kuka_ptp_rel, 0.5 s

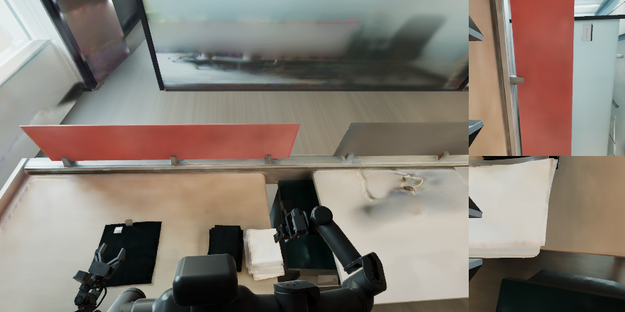R joints -25 -67 30 -101 -149 73 -71, 327 -311 167, -1 17 -99, 9 -98 -17, 43. L joints 45 20 32 -106 38 -21 -38, 295 442 213, 97 -25 1, -25 -97 0, 82. Camera -54 -57 1277, 63 -3 -78, -3 -100 2

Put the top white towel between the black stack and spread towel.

R: PTP_REL {A1 2.65, A2 3.87, A3 0.45, A4 2.93, A5 13.25, A6 -0.08, A7 9.45}
R: GRIP(31.6)
L: GRIP(80.8)
